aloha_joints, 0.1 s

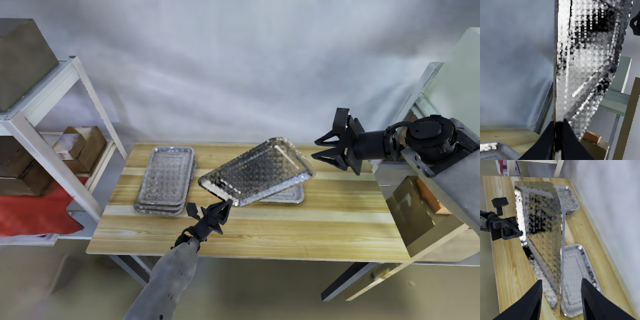R joints -21 -49 21 121 -17 -42 46, 545 -125 477, 45 69 -57, 89 -35 28, 34. L joints 7 14 -19 -60 61 -26 71, 571 95 201, 48 -69 54, -88 -37 31, 6. Torso joints -182. Base. Camera 157 61 880, 66 0 -75, 0 -100 0
[0.119, 0.249, -0.333, -1.055, 1.058, -0.450, 1.246, 0.07, -0.363, -0.851, 0.370, 2.108, -0.290, -0.737, 0.809, 0.37, -0.182, 0.000, 0.000, 0.000]

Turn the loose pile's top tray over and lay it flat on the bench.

[0.119, 0.249, -0.333, -1.058, 1.062, -0.454, 1.250, 0.00, -0.364, -0.851, 0.372, 2.108, -0.292, -0.737, 0.808, 0.38, -0.182, 0.000, 0.000, 0.000]
